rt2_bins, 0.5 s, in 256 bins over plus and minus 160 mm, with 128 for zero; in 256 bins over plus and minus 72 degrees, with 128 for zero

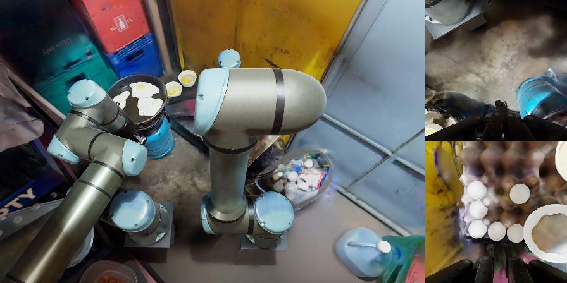R 528 -86 357, 23 -3 -97, -71 68 -19, 15. L 241 233 477, 11 -13 -99, 46 89 -7, 0. Camera -165 -46 1232, 48 3 -88, 2 -100 -2

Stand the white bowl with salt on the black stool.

0 51 196 119 108 118 135 213 128 128 128 128 128 128 255
